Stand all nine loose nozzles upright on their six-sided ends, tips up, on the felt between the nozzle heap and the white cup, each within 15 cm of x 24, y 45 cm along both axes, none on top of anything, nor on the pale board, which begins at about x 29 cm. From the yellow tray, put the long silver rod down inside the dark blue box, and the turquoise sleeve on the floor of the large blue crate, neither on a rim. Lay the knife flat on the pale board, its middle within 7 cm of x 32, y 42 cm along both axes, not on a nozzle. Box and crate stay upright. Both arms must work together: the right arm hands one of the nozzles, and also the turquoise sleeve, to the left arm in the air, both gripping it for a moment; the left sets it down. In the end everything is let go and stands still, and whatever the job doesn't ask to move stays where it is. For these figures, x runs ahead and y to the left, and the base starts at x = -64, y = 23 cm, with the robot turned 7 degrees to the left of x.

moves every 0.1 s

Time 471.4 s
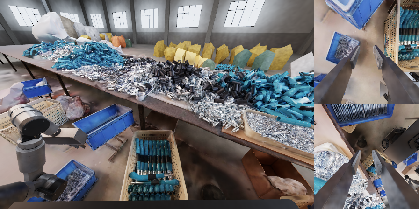C535 R665577282466594502432477431024e673551236 L400628333499596528600500501027e391618289 E500534

R478503538504477509500e499491528
R477504540505477509500e498490531
R475505541506477509500e496490532
R475507540506478509500e495490532
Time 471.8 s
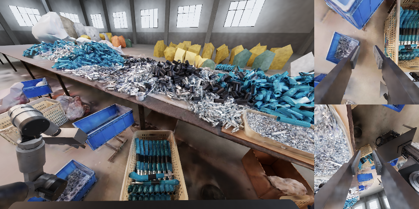C535 R654578299453588495464476410024e672547249 L400628333499596528600500501027e391618289 E500534

R475508541506478509500e493489533
R476509539507480508500e491489532
R477509537508482507500e490490530
R478510535508484505500e489491529
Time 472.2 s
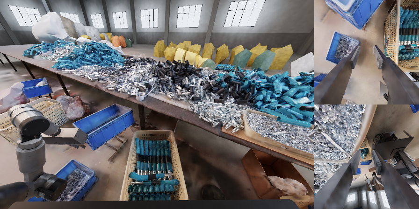C535 R644582316445583490495485401024e668543263 L400628333499596528600500501027e391618289 E500534

R481511532507486504500e489491527
R484510530507487503500e488491526
R487509527507490502500e489493522
R489509522506491502500e490495518
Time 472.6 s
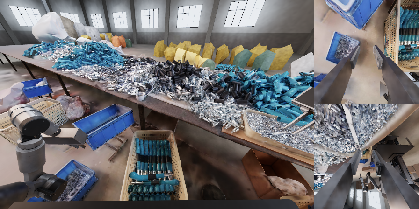C535 R637586328443582489514496401024e663539272 L400628333499596528600500501027e391618289 E500534

R492508518504493501500e491495516
R495505513503495500500e493497511
R497503507502497500500e497499505
R499502502e499500501
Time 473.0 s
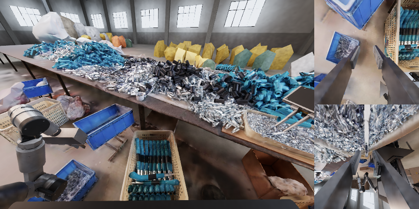C535 R635588333444582488520500402024e661538277 L400628333499596528600500501027e391618289 E500534

hold
hold
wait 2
R498504501
R497507501
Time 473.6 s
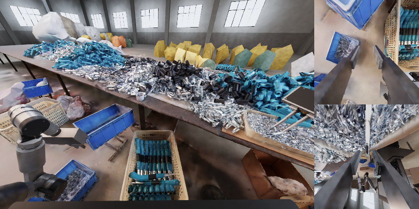C535 R635589333444582488520500402024e661538276 L400628333499596528600500501027e391618289 E500534

R498510500501501500500
R498511500
R499511500
R500511500
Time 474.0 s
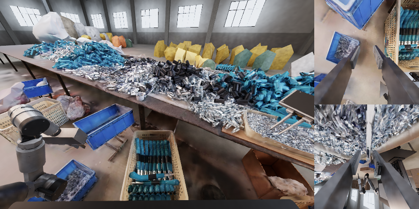C535 R634593333444582490519501402024e662540275 L400628333499596528600500501027e391618289 E500534

R500508499
R500505499
R500502500500500500476
R500501500500500500476
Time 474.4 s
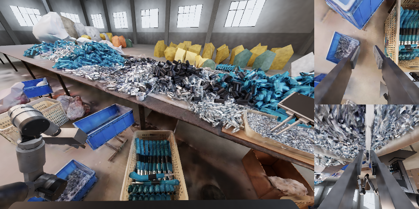C535 R634595333443582490519501402007e663541274 L400628333499596528600500501027e391618289 E500534

R500501500500500500487
hold
hold
hold
R500493500
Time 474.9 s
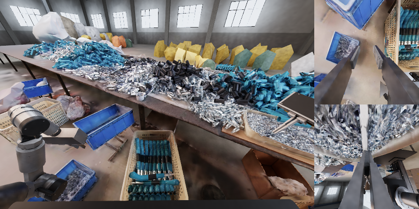C535 R634595333443582489519500402000e662540274 L400628333499596528600500501027e391618289 E500534

R500487500
R496476504500504499500
R491467509501507497500
R484463515503511494500
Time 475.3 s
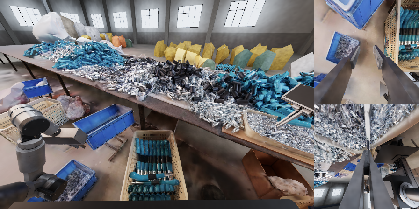C535 R631584335445584494510500401000e661536274 L400628333499596528600500501027e391618289 E500534

R480463519503514493500
R479463520503515493500
R479462520504515492500
R480465518504515492500
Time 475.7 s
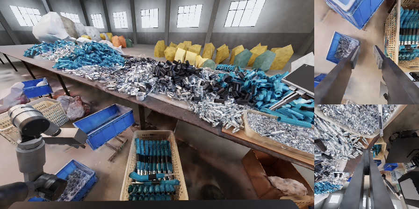C535 R622567344455589510487505401000e658528273 L400628333499596528600500501027e391618289 E500534

R482467518504515493500
R486474515503515492500
R489480511503515492500
R492486507503512494500
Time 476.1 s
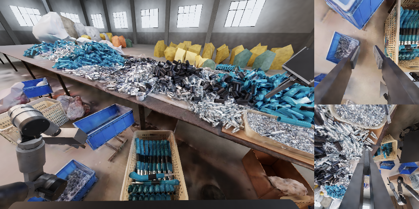C535 R616557349469592523466512407000e654520274 L400628333499596528600500501027e391618289 E500534

R495492504502508496500
R498497502501504498500
hold
hold
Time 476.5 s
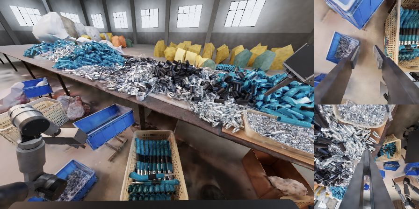C535 R615555350473593525462514409000e653519273 L400628333499596528600500501027e391618289 E500534

hold
R502504498499498501524
R504508496499495502524
R504511495499494503518
R505512495499494503505
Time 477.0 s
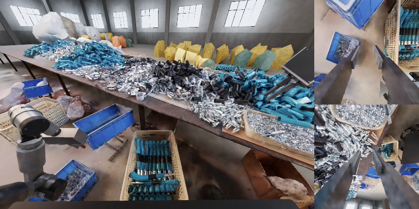C535 R617559348469592523468512406024e655521273 L400628333499596528600500501027e391618289 E500534

R505512494499493503500
R505512494498493503500
R505511495498495503500
R505511495499495503500
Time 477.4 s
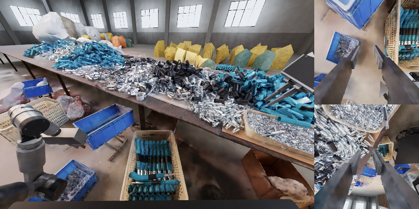C535 R619564346463591517477509403024e657525272 L400628333499596528600500501027e391618289 E500534

R505512494499495503500
R505512494499495503500
R505512495499494503500
R506512495498495502500
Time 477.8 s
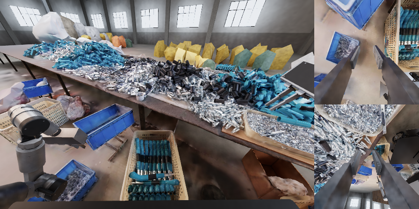C535 R621568344459590513484507402024e659528272 L400628333499596528600500501027e391618289 E500534

R505513494498495503500
R503508496499496502500
R504509496499497502500
R505511495499495502500
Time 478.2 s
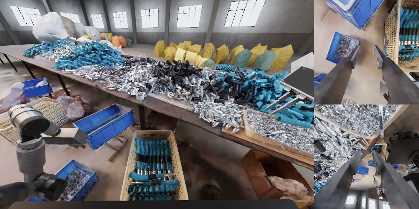C535 R623572342454589508492505400024e660530272 L400628333499596528600500501027e391618289 E500534

R506512494499495503500
R505512494499495503500
R505512494499495503500
R505512494499495503500
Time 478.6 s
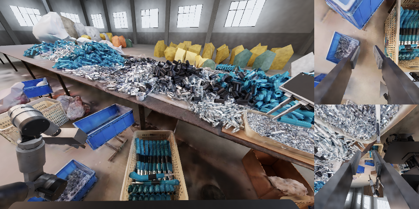C535 R625578340450587503499503400024e661533272 L400628333499596528600500501027e391618289 E500534

R504509496499496502500
R503508497499497501500
R504510496499496501500
R504510495499496502500
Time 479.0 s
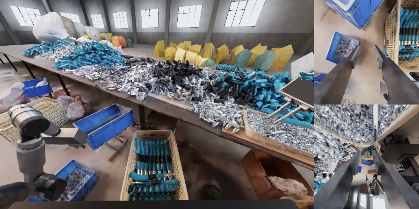C535 R627581338448586499505502400024e661535273 L400628333499596528600500501027e391618289 E500534

R504509496499497502500
R504508496499497501500
R503507496499497501500
R502506497
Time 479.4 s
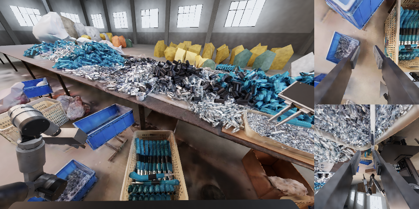C535 R629584336447585496509501400024e662536273 L400628333499596528600500501027e391618289 E500534

R502506498500498501500
R503506498
R502504498499499501500
R501504498
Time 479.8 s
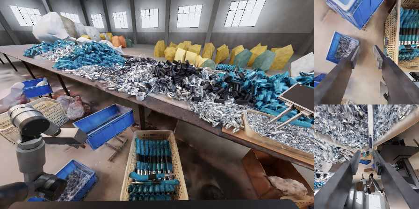C535 R630586336446584494511500401024e662537273 L400628333499596528600500501027e391618289 E500534

R501504498500498501500
R502504498
R501504498
R501503499499499501500
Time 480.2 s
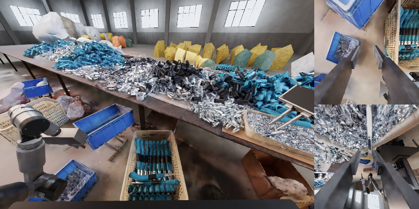C535 R630588335445583493513500401024e662538273 L400628333499596528600500501027e391618289 E500534

R501503499
R502503498500499500500
R502503499
R501503499500499501500
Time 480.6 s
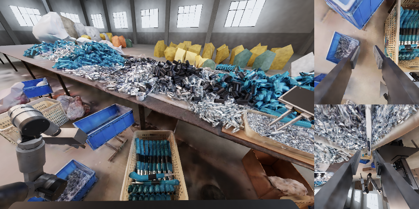C535 R631589334444583492515500401024e662538274 L400628333499596528600500501027e391618289 E500534

R501503498
R501504498499499500500
R501503499500498500500
R500502500
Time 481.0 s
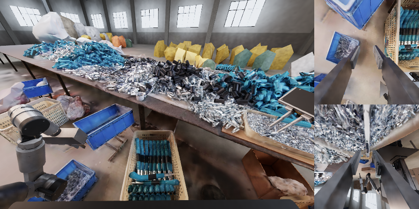C535 R631590334444582491516500401024e662539274 L400628333499596528600500501027e391618289 E500534

R501502499
R501502499
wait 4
R501502500499499501500
R502503500
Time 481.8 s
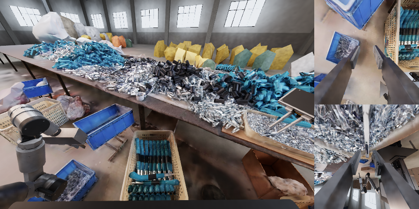C535 R632591334443582490517500401024e662539275 L400628333499596528600500501027e391618289 E500534

R502503500
R501502500
R502502500500499500500
R502503500
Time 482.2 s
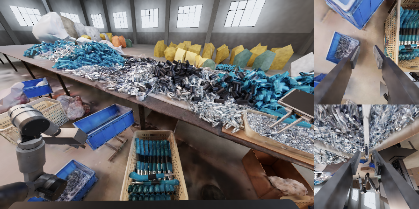C535 R632591334443582489518500402024e662539275 L400628333499596528600500501027e391618289 E500534

R501503500499499500500
R501503500
R501503500
R500503500
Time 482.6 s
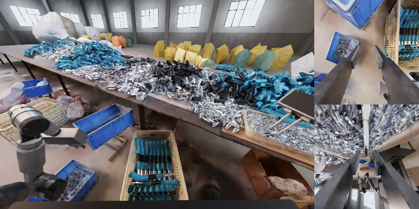C535 R633593334443582488519499402024e661539276 L400628333499596528600500501027e391618289 E500534

R500504500
R500503500
R500503500
R500503500
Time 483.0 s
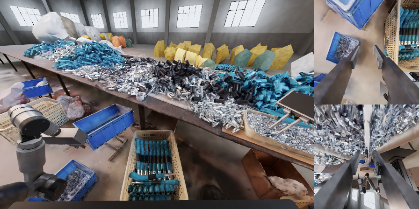C535 R633594334443582488519499402024e661540276 L400628333499596528600500501027e391618289 E500534

R500503500
R500503500
R500503500
R500503500
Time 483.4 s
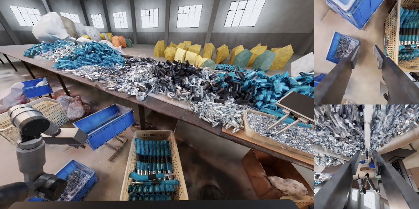C535 R633594334443582488519499402024e661540276 L400628333499596528600500501027e391618289 E500534

R500504500
R500503500
R500503500
R500503500
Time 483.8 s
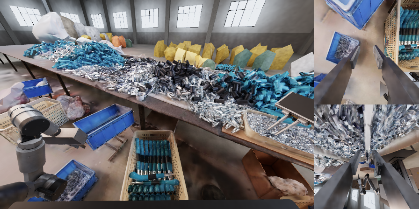C535 R633596334443582488519499402024e662541276 L400628333499596528600500501027e391618289 E500534

R500503500
R500503500
R500503500
hold
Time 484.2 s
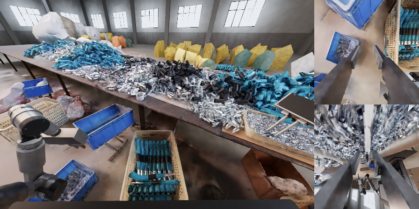C535 R633597334443582488519499402024e662541276 L400628333499596528600500501027e391618289 E500534

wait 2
R500500500
R500499500
hold
R500500500500500500476
R500500500500500500476
R500501501500500500486
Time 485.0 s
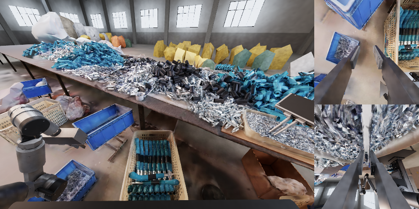C535 R633596333443581487520498402011e662541276 L400628333499596528600500501027e391618289 E500534

R500501501500500500490
R500501501500500500490
R500501501501500500490
R500494501
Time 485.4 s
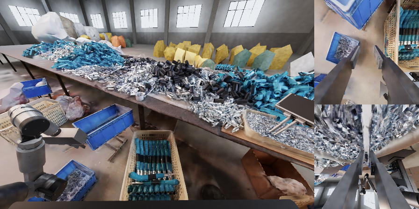C535 R633596333443581487520498402011e662541276 L400628333499596528600500501027e391618289 E500534

R501487501
R496476504500504498490
R490467509501507497490
R484463515503511495490
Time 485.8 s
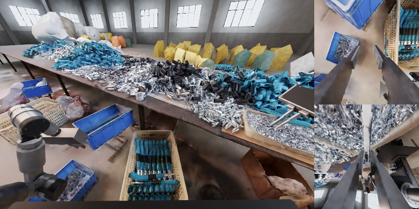C535 R630585336445584493510499401010e660536276 L400628333499596528600500501027e391618289 E500534

R480462519503515493490
R480463520503516492490
R479462521504516492490
R480465519504515492490
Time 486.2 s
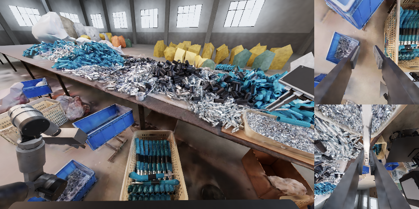C535 R622571344454588508489503401010e658529274 L400628333499596528600500501027e391618289 E500534

R482467517503515492490
R485474514503515493490
R488479511504516492490
R493487507503512493490
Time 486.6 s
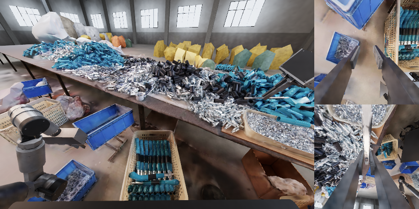C535 R616559350468592521466510406010e654521274 L400628333499596528600500501027e391618289 E500534

R496492504502508496490
R498496502501505498490
hold
hold
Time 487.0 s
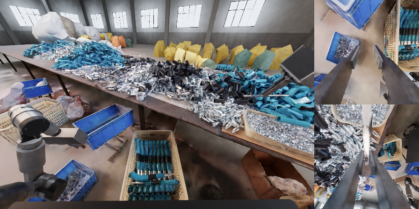C535 R614557351473593525460513409010e652518275 L400628333499596528600500501027e391618289 E500534

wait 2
R497501508501501500490e497500505
R486501531503505500490e487500520
R470503559505510501490e472501539
R453510580506513502490e459506553
